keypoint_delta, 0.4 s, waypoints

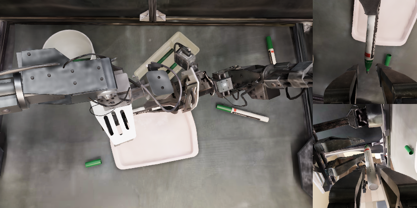R -10 577 139, -95 -3 -32, 3 98 -17, 13. L -92 559 114, -8 100 -3, 38 0 -93, 25. Camera 703, 1 97 25, 100 -1 0

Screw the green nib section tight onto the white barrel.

R500500500500512498500487502 L470471471502501497501501507
